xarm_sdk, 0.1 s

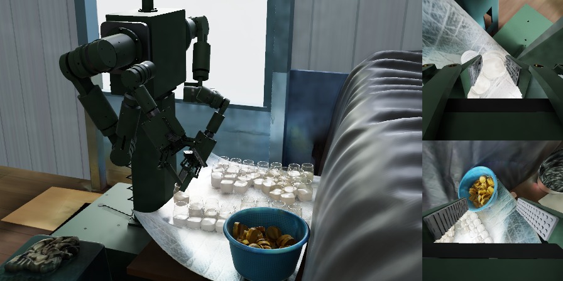R 346 -419 323, 56 2 -83, -51 -78 -36, 85. L 169 -118 132, -38 -35 -86, -67 74 0, 44. Camera 860 -1675 931, -32 88 -34, 94 34 0
right.set_servo_cartesian([345.9, -419.3, 323.1, -156.4, -25.4, -43.9])
right.set_gripper_position(850)
left.set_servo_cartesian([168.6, -118.0, 131.9, 179.8, -31.2, -137.6])
left.set_gripper_position(440)

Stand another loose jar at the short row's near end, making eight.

left.set_servo_cartesian([168.7, -117.4, 120.2, 179.7, -31.2, -137.6])
left.set_gripper_position(381)
